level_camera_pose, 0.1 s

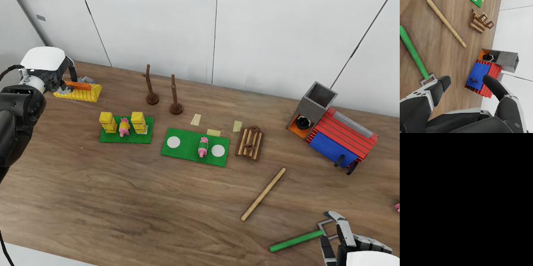R 248 592 107, -3 65 76, 0 -76 65, 45, tips -10 122 180, -8 188 174, -12 129 110, -34 125 105, -51 127 109. L -345 629 489, 17 98 9, 21 -13 97, 11, tips 50 140 168, 46 173 161, 41 132 105, 62 129 97, 78 128 96. Camera 764, 0 88 48, 100 0 0
R562648277497565576500424565045t500500500i500500500m500500500r500500500l500500500 L414657372517598509521487597011t500500500i500500500m500500500r500500500l500500500

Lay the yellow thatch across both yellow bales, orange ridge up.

R562648277498565576500424565050t500501500 L424655368521597512517484597000
